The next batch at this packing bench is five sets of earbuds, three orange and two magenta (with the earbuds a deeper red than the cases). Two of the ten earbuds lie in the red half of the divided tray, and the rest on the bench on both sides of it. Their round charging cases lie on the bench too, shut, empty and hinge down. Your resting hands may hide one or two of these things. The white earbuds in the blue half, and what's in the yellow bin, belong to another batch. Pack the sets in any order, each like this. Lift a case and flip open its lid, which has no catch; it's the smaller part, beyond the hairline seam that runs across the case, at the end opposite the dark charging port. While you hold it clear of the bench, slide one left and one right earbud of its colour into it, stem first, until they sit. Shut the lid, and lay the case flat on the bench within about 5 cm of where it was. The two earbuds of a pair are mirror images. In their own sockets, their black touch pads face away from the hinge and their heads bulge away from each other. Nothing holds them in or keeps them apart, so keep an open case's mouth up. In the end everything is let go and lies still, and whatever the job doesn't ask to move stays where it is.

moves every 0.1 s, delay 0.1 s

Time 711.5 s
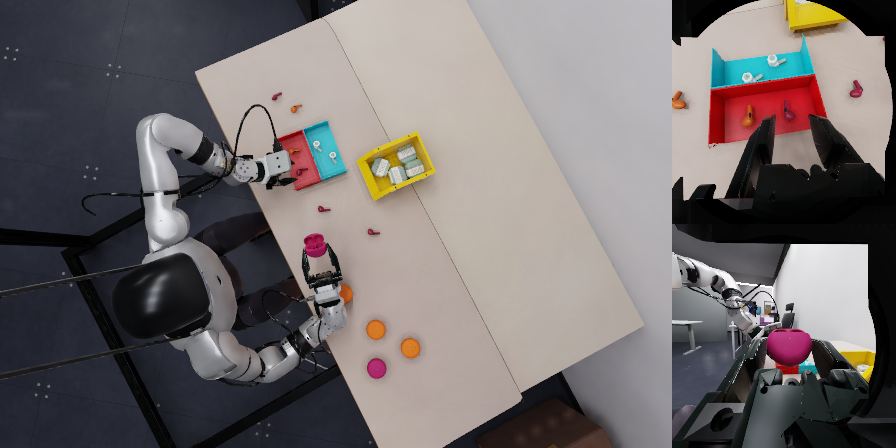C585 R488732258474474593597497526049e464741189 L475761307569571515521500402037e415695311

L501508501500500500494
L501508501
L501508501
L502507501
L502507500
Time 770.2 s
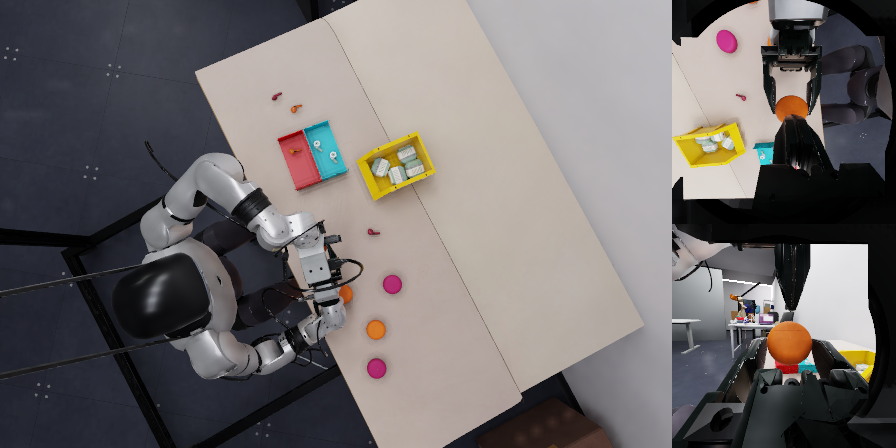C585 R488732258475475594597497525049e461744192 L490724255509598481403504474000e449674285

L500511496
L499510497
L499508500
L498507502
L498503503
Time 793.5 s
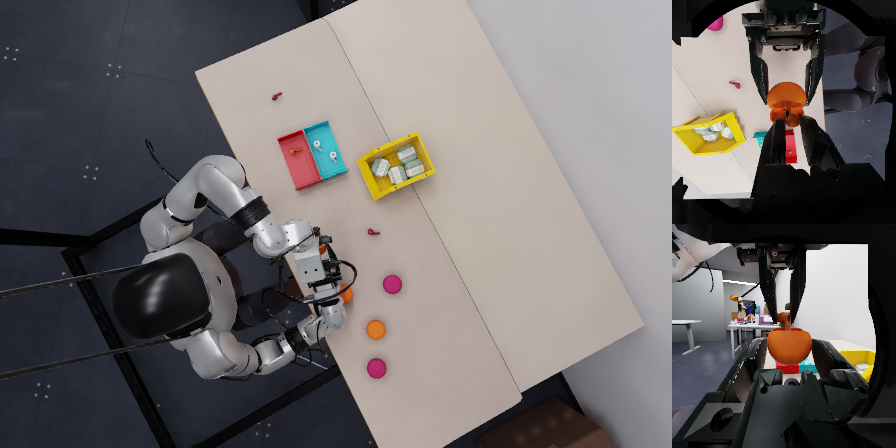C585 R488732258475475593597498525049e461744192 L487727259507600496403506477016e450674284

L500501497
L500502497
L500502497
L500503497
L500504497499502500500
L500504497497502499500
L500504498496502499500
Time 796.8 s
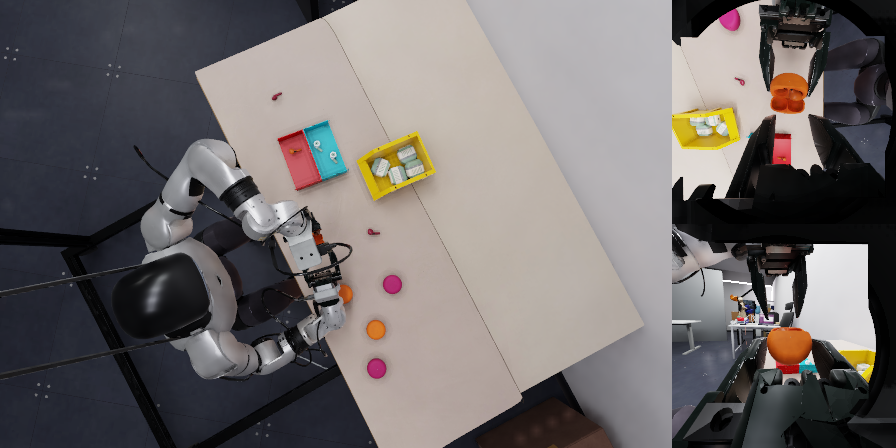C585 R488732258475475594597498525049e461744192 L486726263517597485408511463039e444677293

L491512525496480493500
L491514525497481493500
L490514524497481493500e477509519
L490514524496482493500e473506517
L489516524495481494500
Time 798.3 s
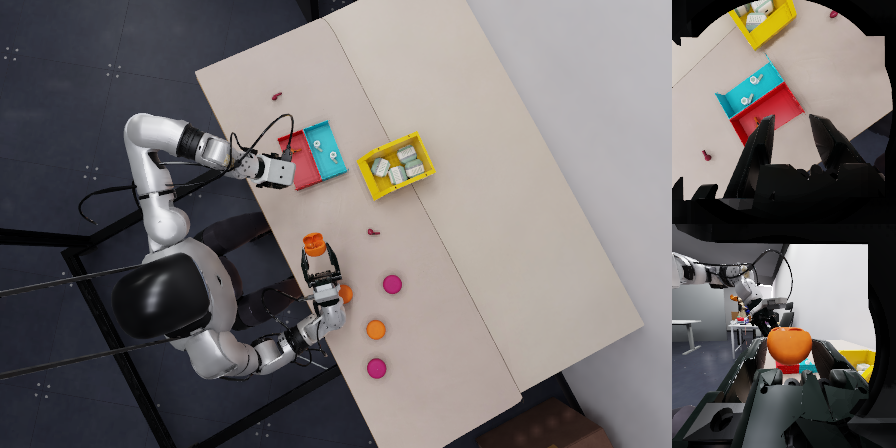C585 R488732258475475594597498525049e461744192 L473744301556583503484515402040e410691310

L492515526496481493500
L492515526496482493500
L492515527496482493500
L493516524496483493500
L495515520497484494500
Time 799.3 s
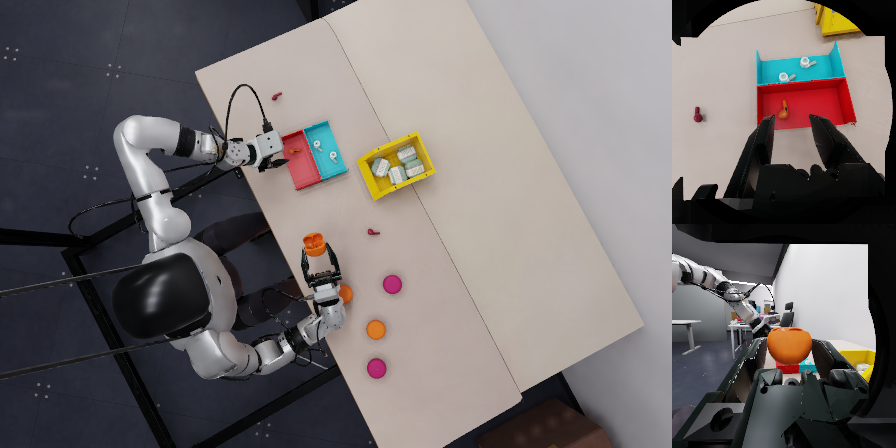C585 R488732258475475594597498525049e461744192 L469755318565573524530504405040e405693309

L498511501498494499500
L498512500498494499500
L497509500498496500500
L497509500498496500500
L497510499498496500500
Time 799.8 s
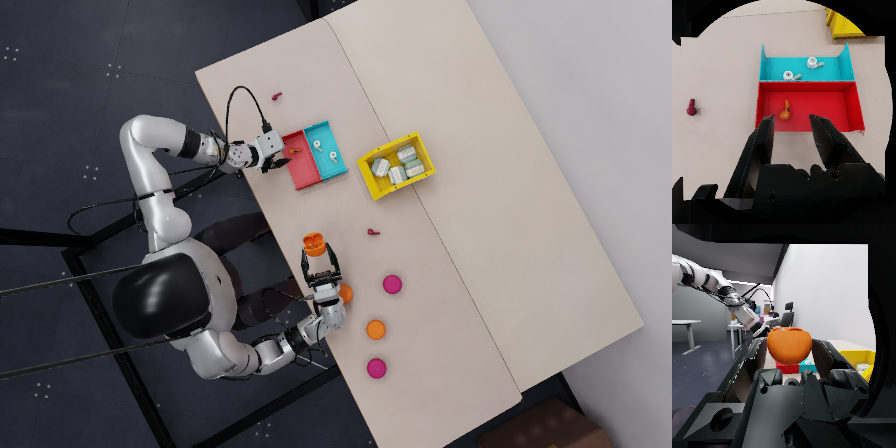C585 R488732258475475594597498525049e461744192 L470758319565571528538501407040e407695310

L497510499499496500500
L497509499499497501500
L497506499
L496505499
L496505498
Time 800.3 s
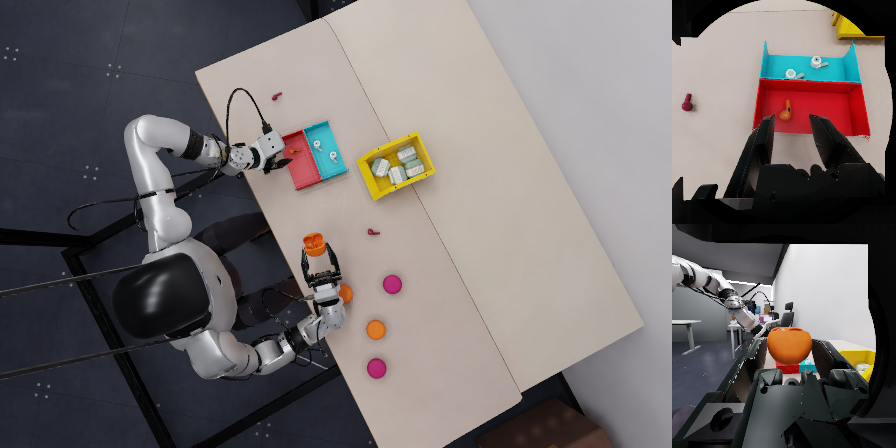C585 R488732258475475594597498525049e461744192 L470760320565570530542500409040e408697311

L496505498
L496505498
L496505498
L496505498
L497503498
L497503498
L497503498
L498503499
L498503499
L498503499
L497503498
L498503498
L498503498
L498503498
L497502498
L498502498
L498502499
L498502499
L498502498
L498502498
L498502499
L498502499
L498503500499500500495
L499505500499500500495
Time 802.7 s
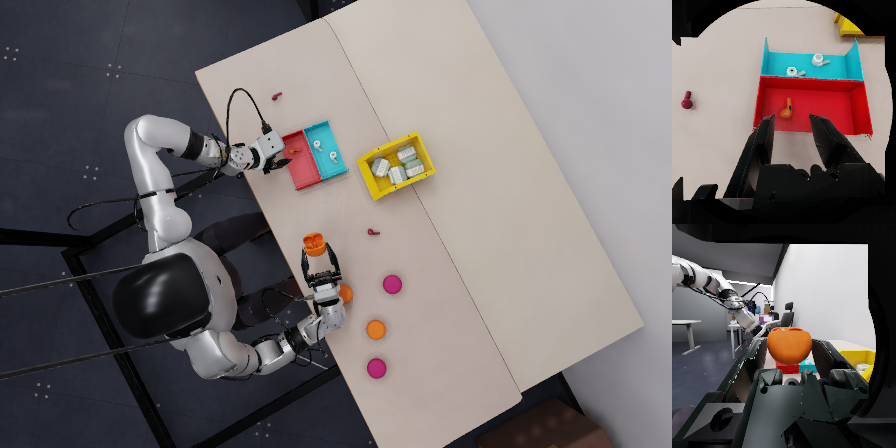C585 R488732258475475594597498525049e461744192 L470760320564571530542500409039e408697311

L500507502500499500492
L501508504500498501494
L500506503
L499506504
L499507503500498501500
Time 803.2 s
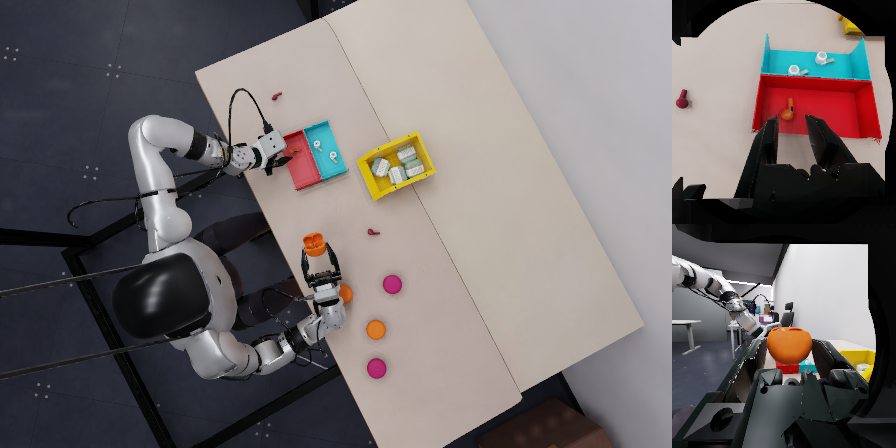C585 R488732258475475594597498525049e461744192 L470762321563571531543500410030e410698311

L500507502
L500507501
L500508502
L499507501
L500506501
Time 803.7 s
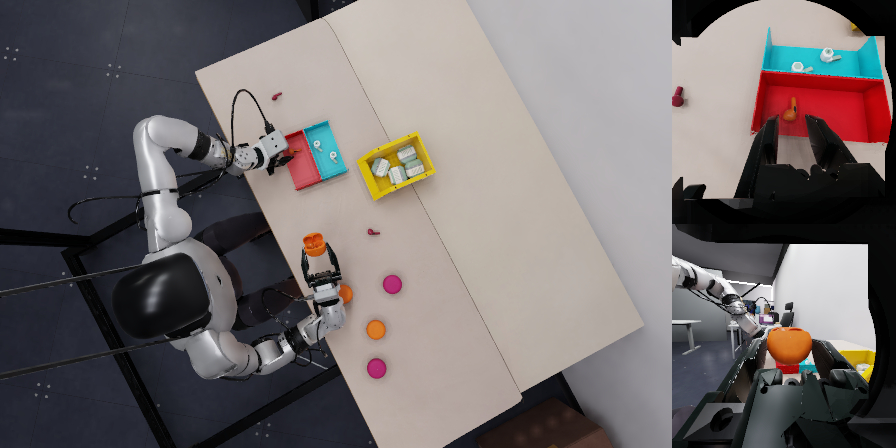C585 R488732258475475594597498525049e461744192 L471765322563571532545500411030e411700312

L500507500
L500506500
L499505500
L499504500
L499504499
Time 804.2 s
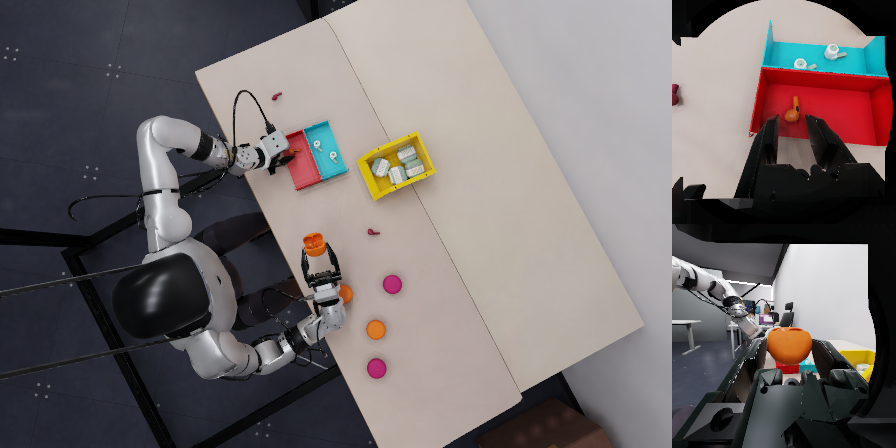C585 R488732258475475594597498525049e461744192 L471767322562571532546500411030e412701312

L499504499
L499504499
L499504499e496506500
L499503499e496506500
L500500500500500500500
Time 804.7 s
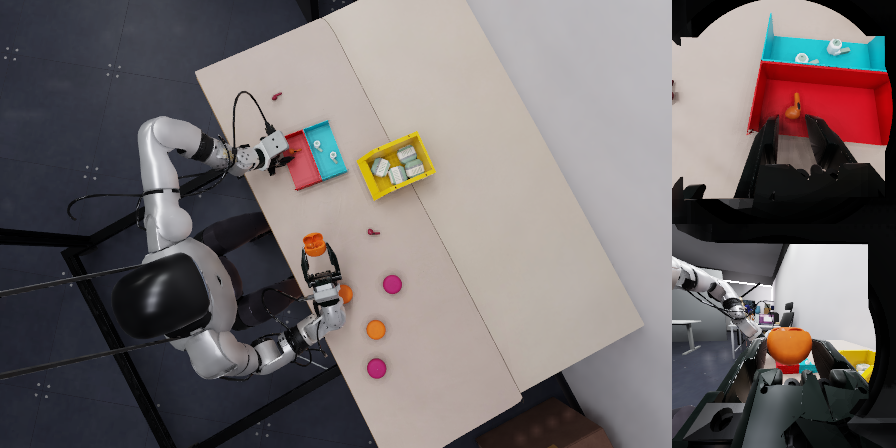C585 R488732258475475594597498525049e461744192 L471768322562571532546500411030e412702312

L500500500
hold
hold
L501500500500500499500
L502499500
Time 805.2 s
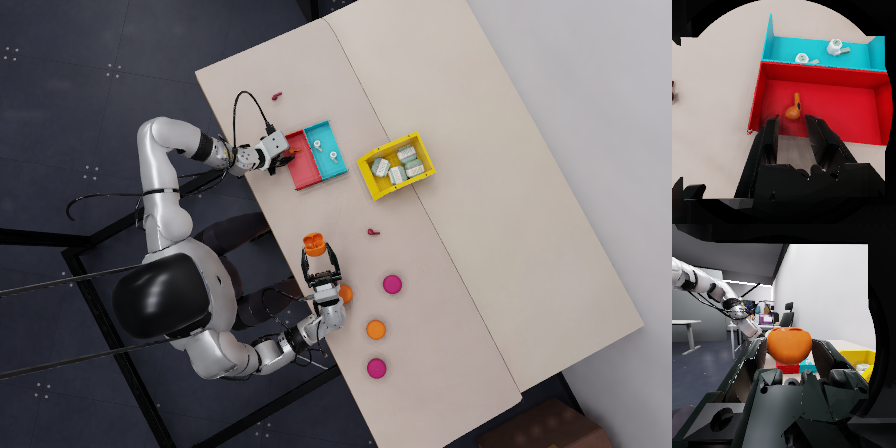C585 R488732258475475594597498525049e461744192 L471768322562571532546500411030e411703312

L502499500
L503500499
L503500499
L502500500
L501500500500501500495
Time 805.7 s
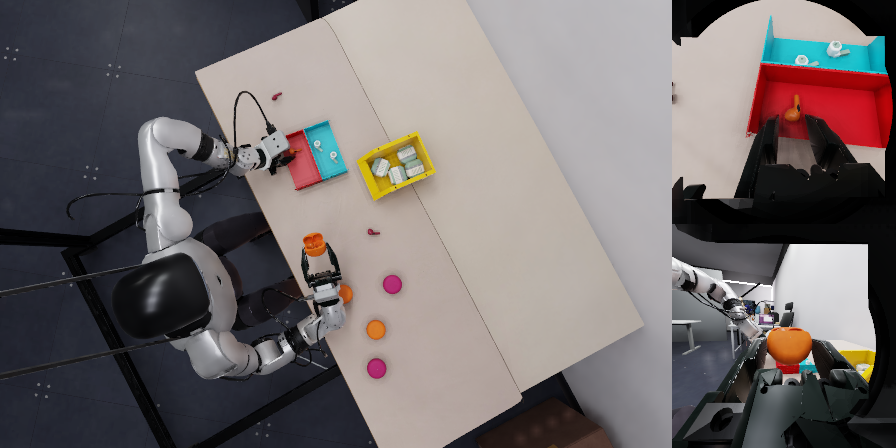C585 R488732258475475593597498525049e461744192 L471768322563571532546500411030e412703312

L501500499500501500495
L501500499500501500490
L501500499499501500490
L500500499499501500490
L500500499500500500491
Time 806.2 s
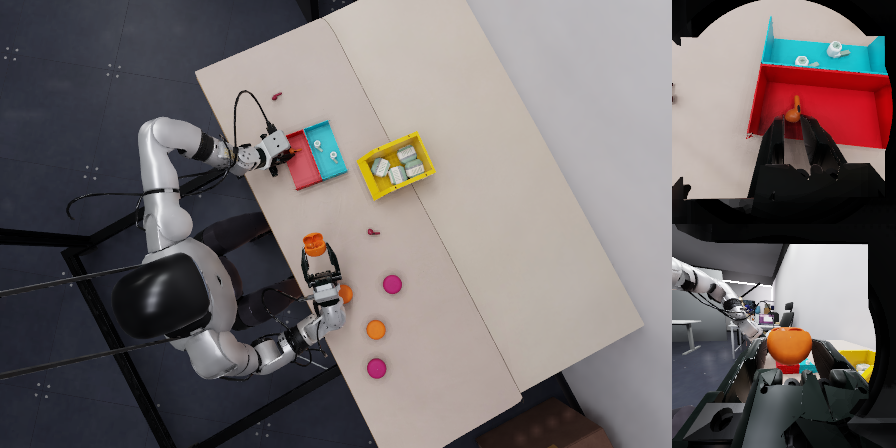C585 R488732258475475594597498525049e461744192 L472768323563571532546500411018e412703312

L500500499500500500492
L500500499500500500493
L500500499500500500495
L500500499500500500505
hold
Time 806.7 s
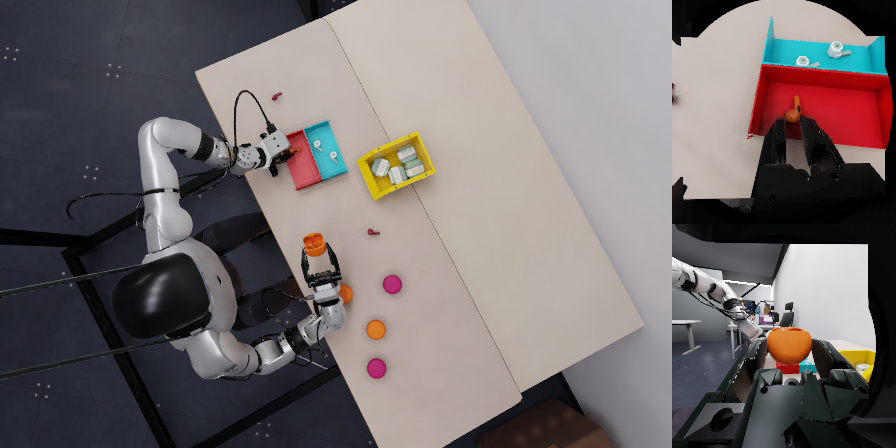C585 R488732258475475593597498525049e461744192 L471768323563571532546500411016e412703312

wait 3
L500496499
L500492499
L497480498502506501500
L495471497504511502500
L495468491505516503500
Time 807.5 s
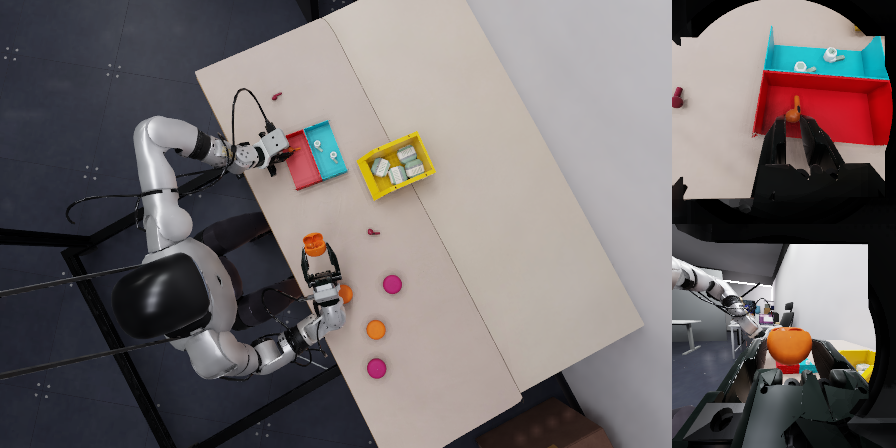C585 R488732258475475593597498525049e461744192 L471764323563571532544501410016e410700311

L497470484505520504500
L502473477505521504500
L506476473506522504500
L509479469505522505500
L510479470506521505500
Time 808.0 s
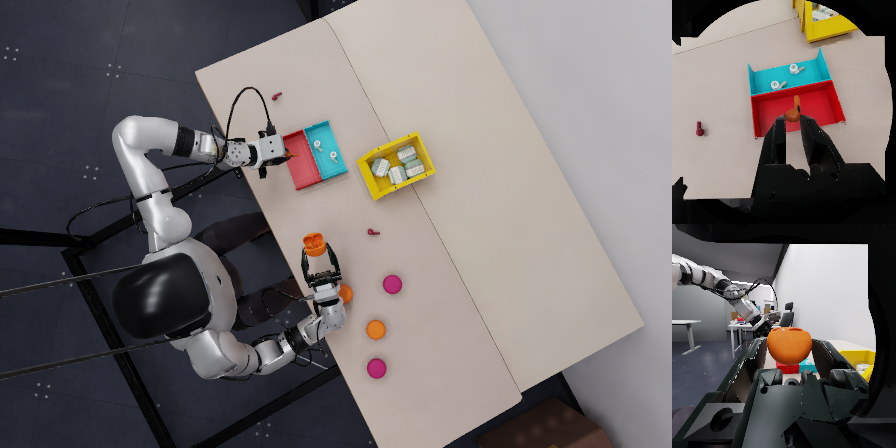C585 R488732258475475593597498525049e461744192 L472751314567572518516509402016e404693309

L510480470505520506500
L511480469505520506500
L510480469504520507500
L510481469504520508500
L509481470504519509500
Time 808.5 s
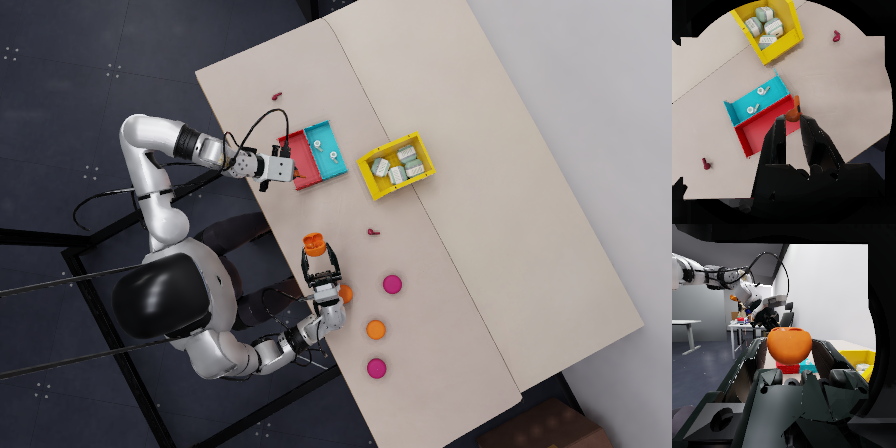C585 R488732258475475593597498525049e461744192 L478741300565576501482517403016e409691310

L510480472504518510500
L509480473504517510500
L509480474504517511500
L508481476504516511500
L509480477505516511500
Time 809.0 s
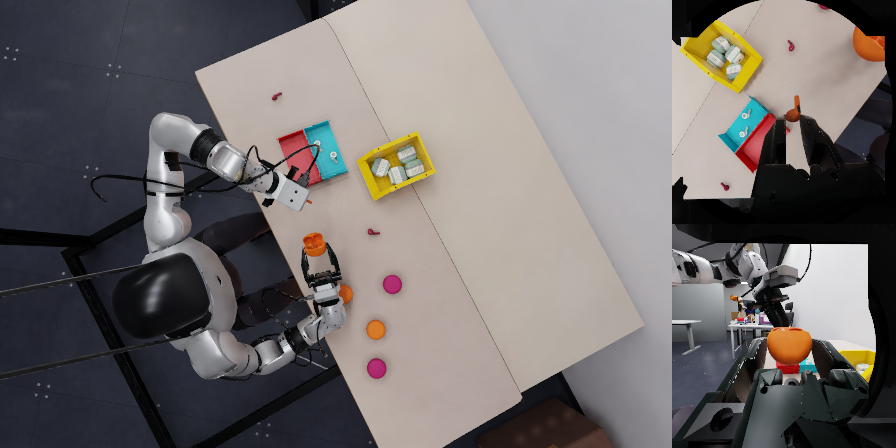C585 R488732258475475593597498525049e461744192 L483732285551585488451517415016e424688309

L508481481506515511500
L509482484507515510500
L508483487507515510500
L508482488508515510500e516473475
L508484491509514509500e512472473
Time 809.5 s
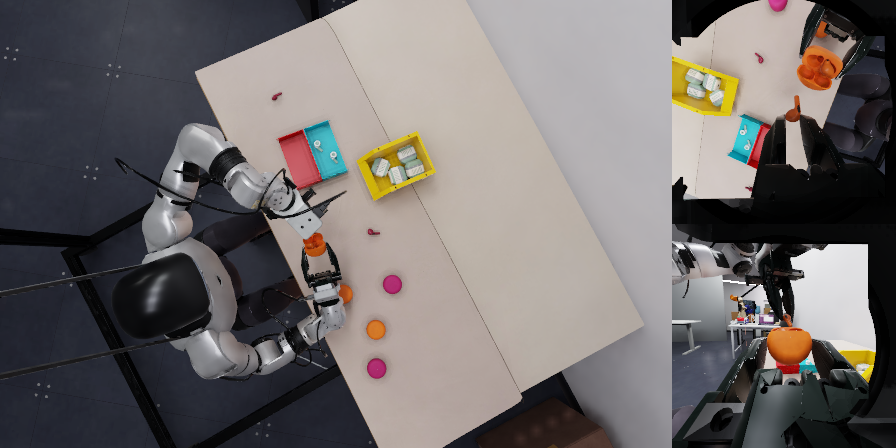C585 R488732258475475593597498525049e461744192 L485725273531594483426512434016e439682301

L507489491508513510500
L506495493508512510500
L507494494508511508500
L506495498505506504500
L506497499505505503500
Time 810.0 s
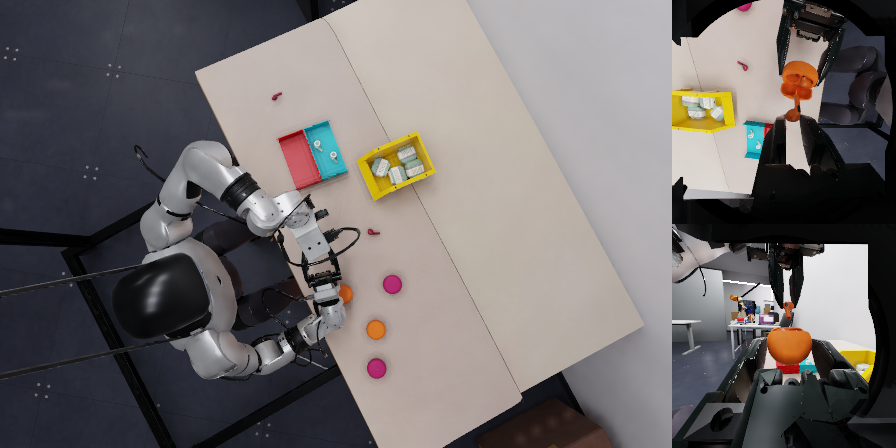C585 R488732258475475593597498525049e461744192 L487722267512599488412505454016e445673290

L505499498505506503500
L506498498504505502500
L506499499504504502500
L505499498504505502500
L505500498504505501500
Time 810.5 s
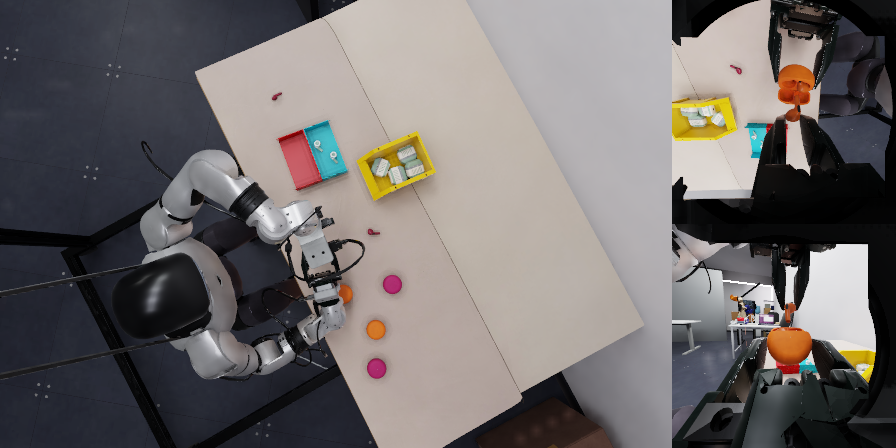C585 R488732258475475593597498525049e461744192 L488723264504600492407501463016e448673286

L505499499504504501500
L505498500503502500500
L505498502503501499500
L504497503
L504497503
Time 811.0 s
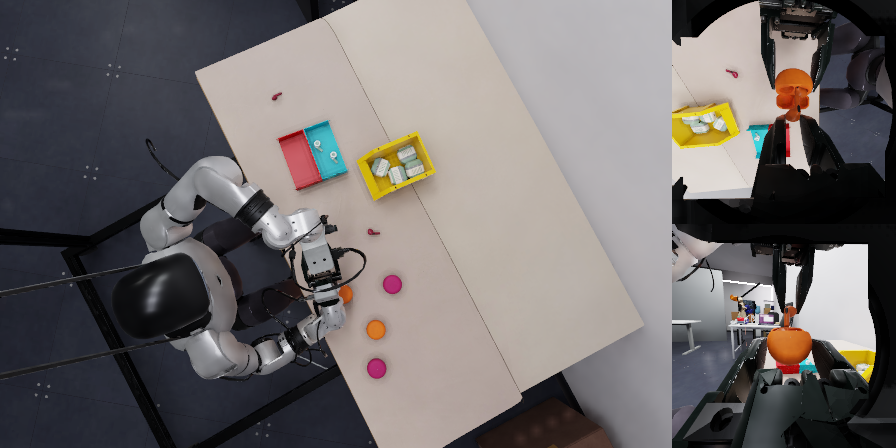C585 R488732258475475593597498525049e461744192 L488724263501600495405499469016e449673283

L503496503
L503496503
L503496502
L503496502
L504496503
L503497503
L504497503
L503497503
L503497502
L503497502
L503496502
L503497502
L503497503
L503496503
L503496502
L503497503
L504497503
L503496503
L503496503
L503497503
L504497503
L503496503
L503496503
L505497502501498498500
L506498501502497497500
L506500500502497498500
L505502499501498498500
L505502498
L504502497
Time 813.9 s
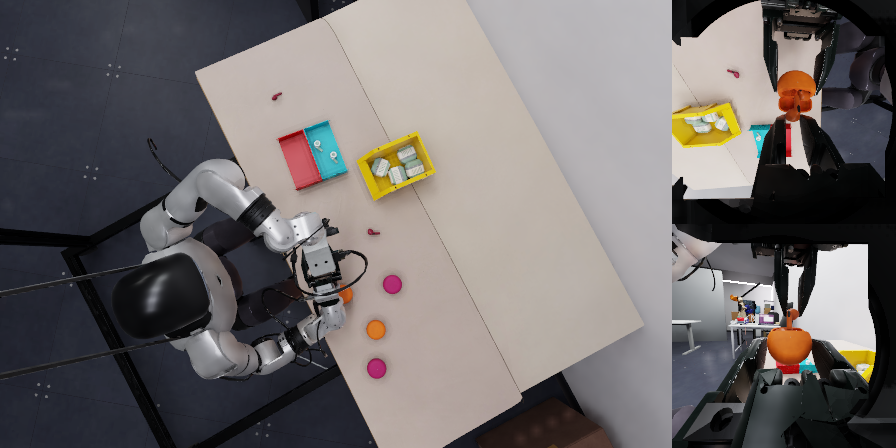C585 R488732258475475593597498525049e461744192 L489725262501600497405500469016e450673282

L504500496
L504498497
L504497497
L504497497
L504497498
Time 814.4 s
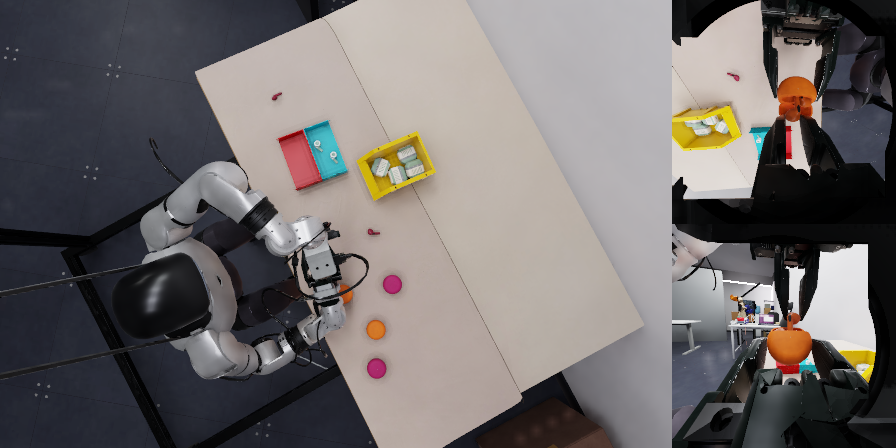C585 R488732258475475593597498525049e461744192 L490726261501600497405500469016e451674281

L503497499
L503497500
L503497500
L503497500
L503497500
L503497500
L502497500
L501497500
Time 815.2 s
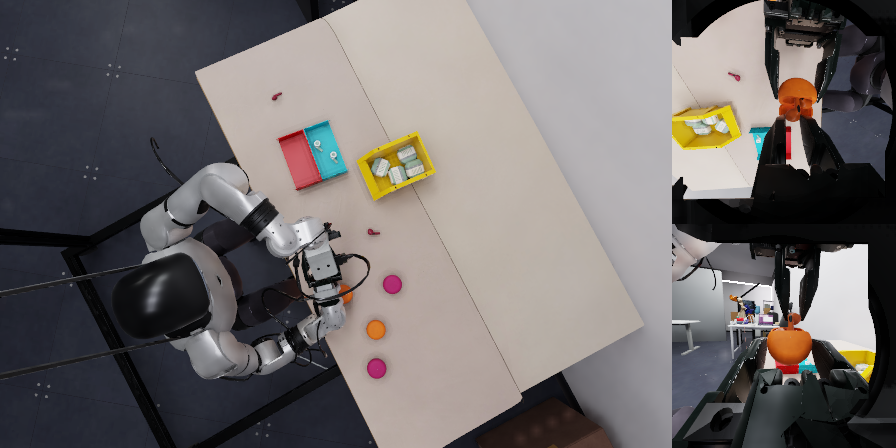C585 R488732258475475594597498525049e461744192 L490726260502600497405501468016e452674281

L501498500
L501497500
L501498500
L501498500
L502497500
L501498500
L501498500
L501498500
L501498500
L501498500
L501498500
L501498500
L501498500
L501498500
L501498500
L501498500
L501498500
L501498500
L501498499
L501499498
L501500498
L501501498
L501503498
L501504497499501499500
L501505497497501499500
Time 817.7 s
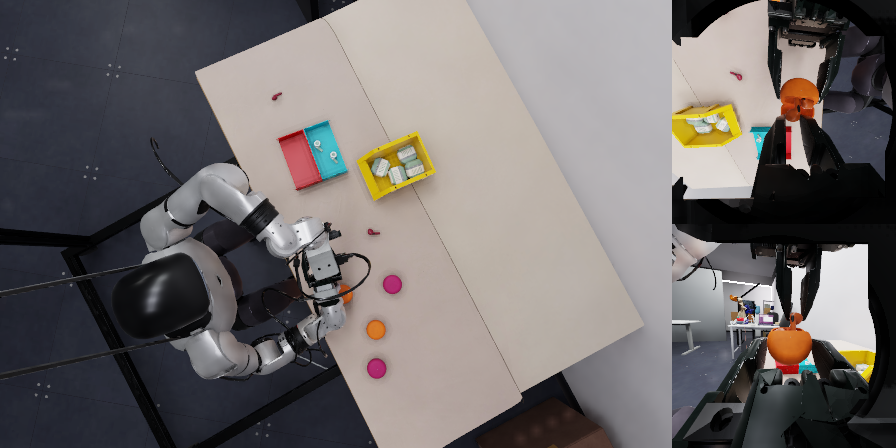C585 R488732258475475594597498525049e461744192 L491726261503600497406502467016e452674281

L500505497495501500500
L500505497494501500500
L500505497495502500500
L500505496496502500500
L500505496497502500500
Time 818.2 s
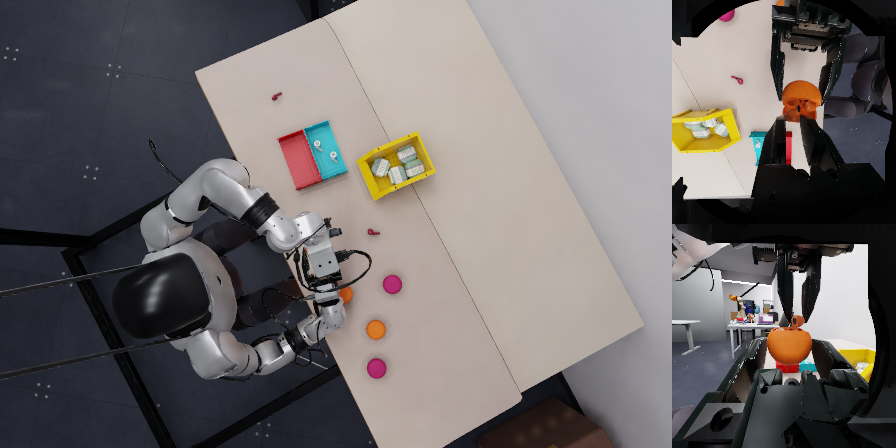C585 R488732258476475594597498525049e461744192 L491727261505600492406502466016e452676283

L500500500500500500500
L500500500
hold
hold
hold
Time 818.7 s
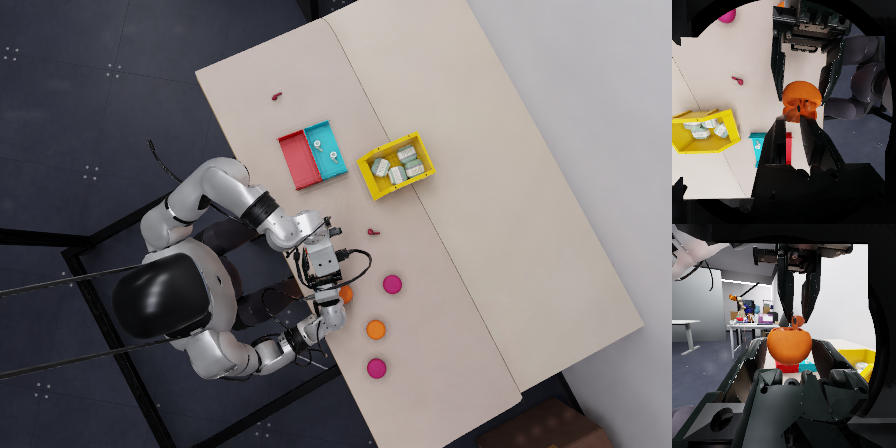C585 R489732258476475594597498525049e461744192 L491727261505599491406502465016e452676283

L498499499502502502500
L495497498505503503500
L495497499506503503500
L497499499503502502500
R502502500 L498500498
R502502500 L498500498
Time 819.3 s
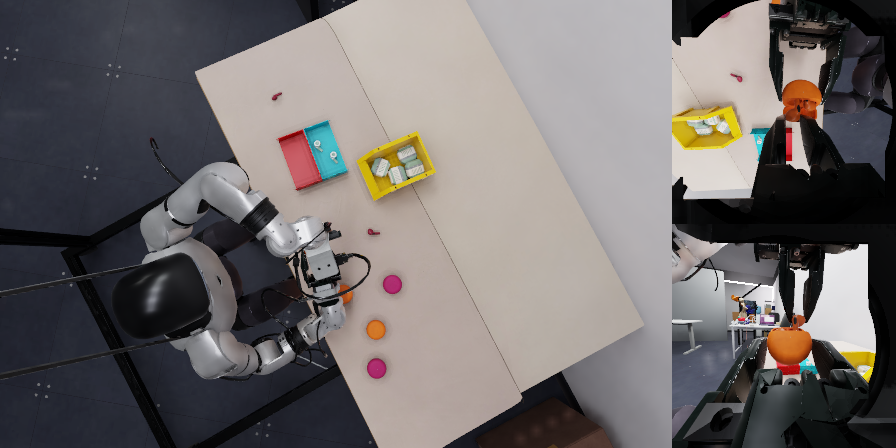C585 R488731258474475593596497526049e461744192 L491726260503600496405502468016e452674281

R502502500 L498500499
R502502500 L498501499
R502502500 L498501498
R502502500 L498500498
R502502500 L498500499
R502502500 L498501499
R502502500 L498501499
R501502500 L498500498
L498500498
L498501499
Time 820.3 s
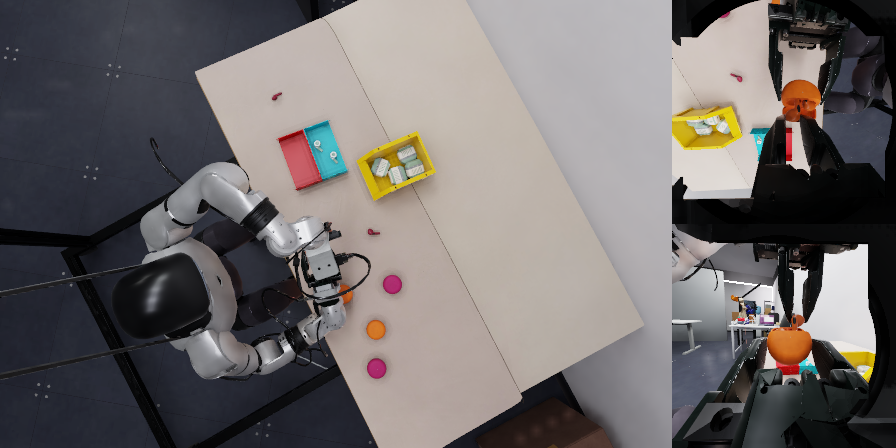C585 R488732258475474593597497525049e461744192 L491726260503600496405502468016e452674281

L498501499
L498500499
L498500498
L498501499
L498501499
L498500499
L498500499
L498500499
L498500499
L498500499
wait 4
L500501499
L500501498
L500502498
L500503498
L501504498
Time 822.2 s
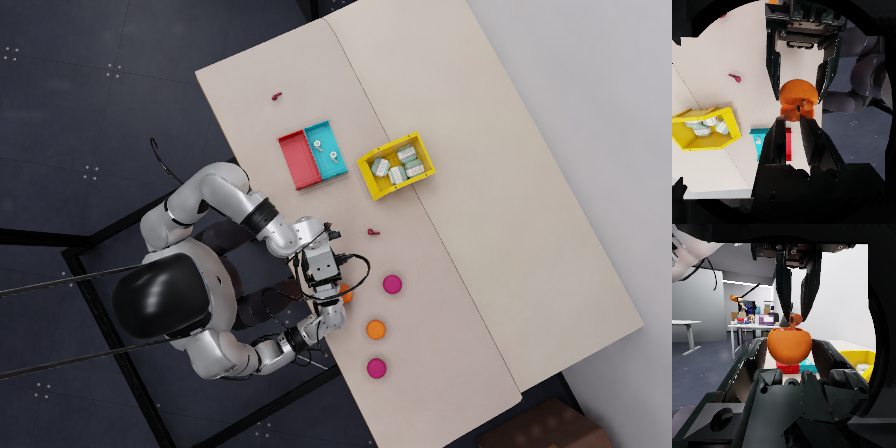C585 R488732258475475593597498525049e461744192 L490726260502600496405501468016e452674281

L501505497
L501505498497501499500
L501505498495501499500
L501504498495501499500
L502504498495500498500
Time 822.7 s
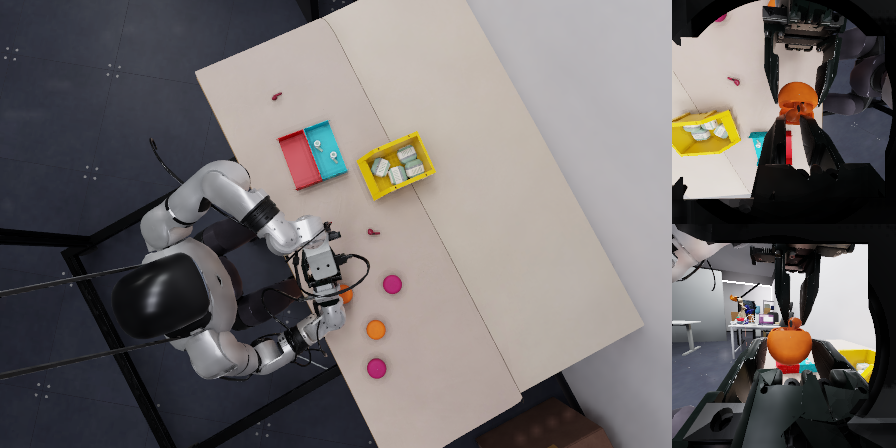C585 R488732258475475594597498525049e460744192 L490728260502600493405500469016e452676282

L502504499496500498500
L502503499497500499500
L502502499
L502501499
L502501500
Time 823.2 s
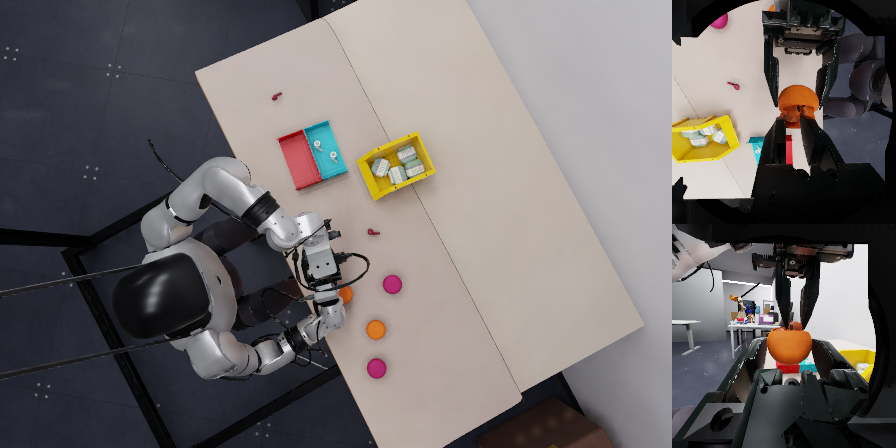C585 R488732258475475594597498525049e461744192 L490729259503599489405500470016e452677284

L502501500
L502501500
L502501500
L502502500
L501502500
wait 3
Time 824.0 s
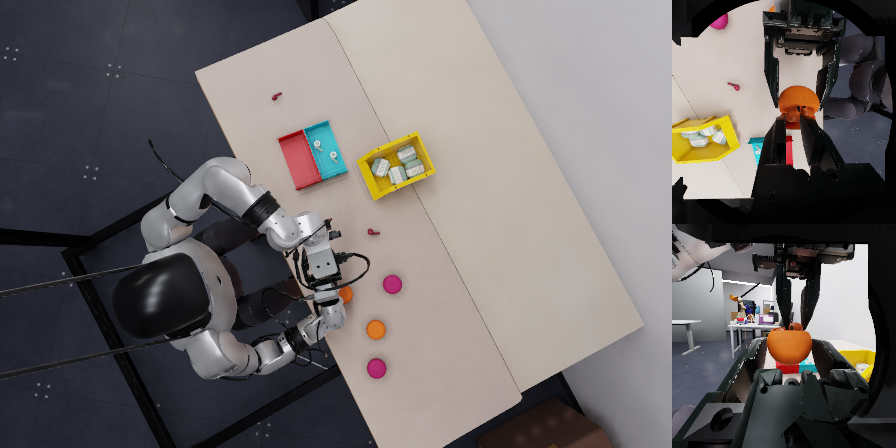C585 R488732258475475594597498525049e461744192 L491729259503599488405500470016e452677284

L501501500500499499514
L502500500
L501500502
L501501502501499501492
L501501502501499501491
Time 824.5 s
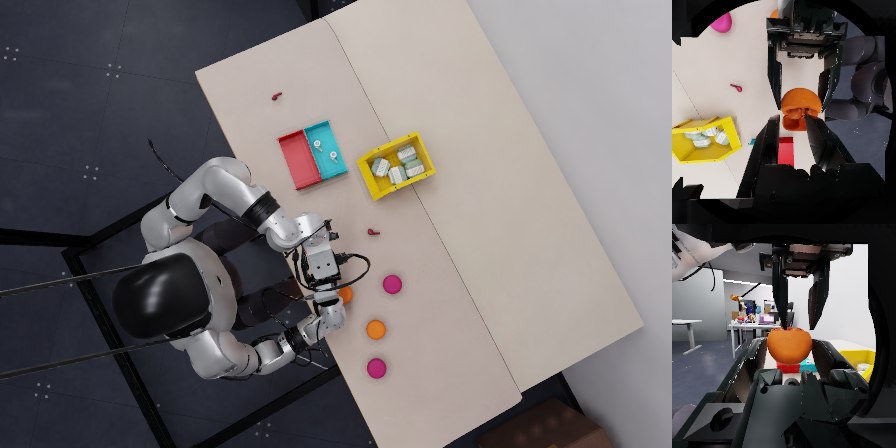C585 R488732258475475593597498526049e461744192 L491729258505599488405501470027e452677284

L502501503501498500495
L503502505
L503502504
L503501505
L502500506
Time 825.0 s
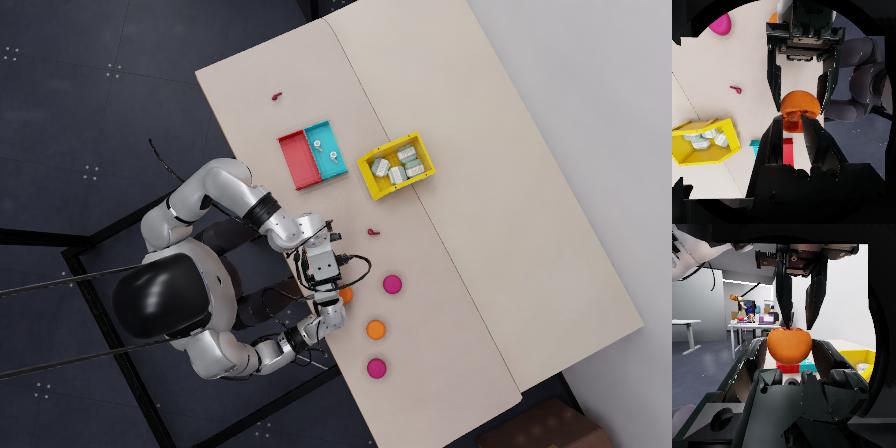C585 R488732258475475594597498525049e461744192 L492729258504599487405500470020e452677284

L501498508
L500496509
L498493512499500499495
L495492513496501498495
L493494510495502497491
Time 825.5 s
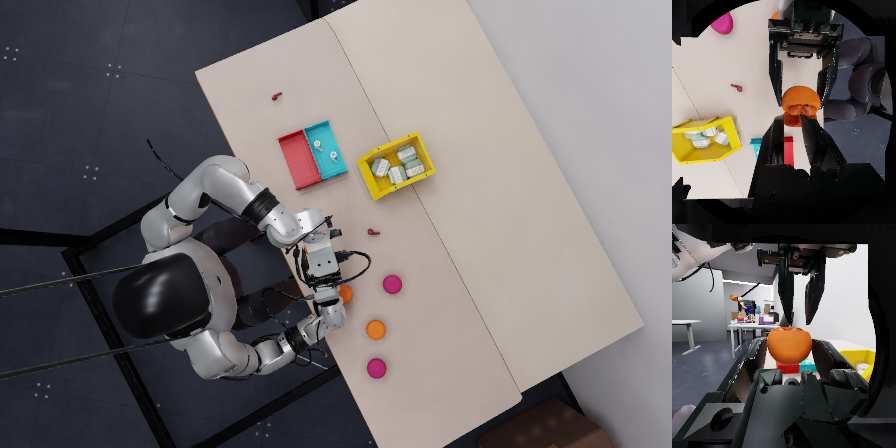C585 R488732258475475594597498525049e461744192 L491727260505599485405500470017e451676286

L492497505494503497492
L492499502493503497494
L494500502495502498495
L495501501496502498495
L495501501496502499500
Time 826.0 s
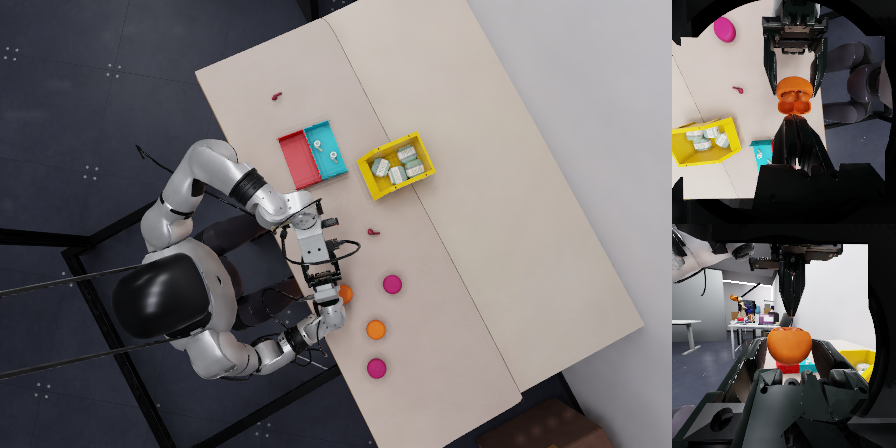C585 R488732258475475594597498525049e461744192 L488725262509597476404502474000e446677293

L496501501497501499500
L498501500
L499501500500500500505
hold
hold
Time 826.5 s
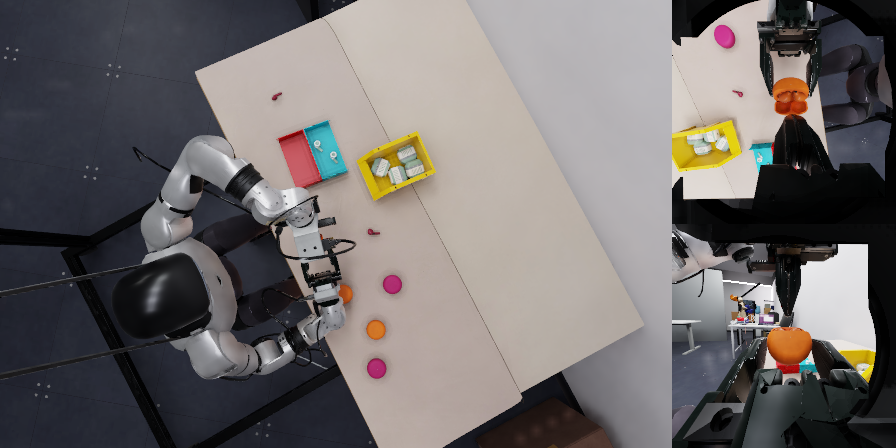C585 R488732258475475594597498525049e461744192 L487725262510596473403503475000e444678295

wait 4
L499505504496499500500
L499508507493500499500
L498512508490501497500
L498513507489502496500
L499513502491502497500
L501511497493503497500
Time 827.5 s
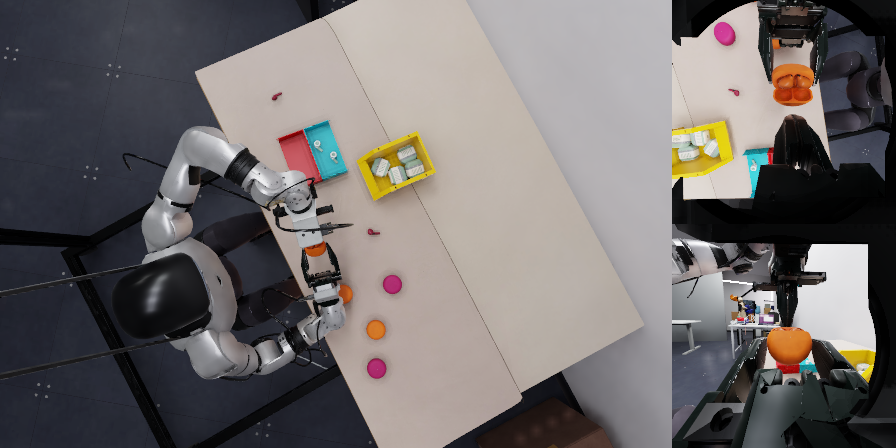C585 R488732258475475594597498525049e461744192 L486730267512592462404501473000e440682301

L502507493496502498500
L502504492
L501498491
L500495492
L500492494
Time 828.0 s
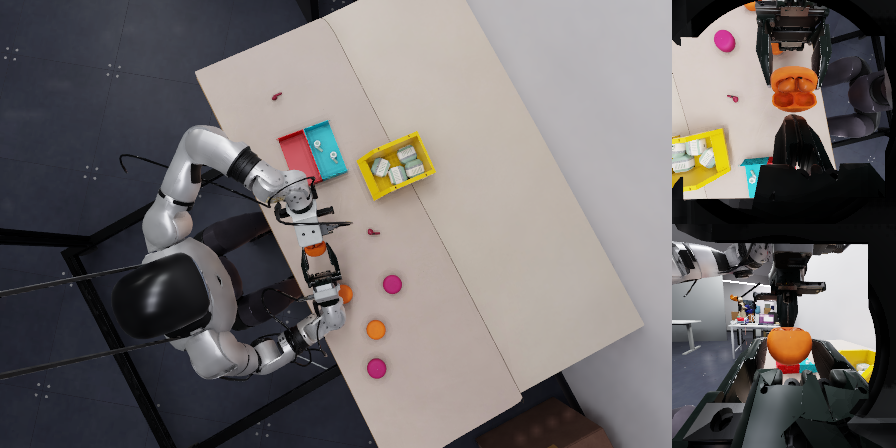C585 R488732258475475594597498525049e461744192 L487733265513589457404502474000e440685302

L501490493
L501490492501501500500
L502490490
L502492488502502500500
L502493485503502500500
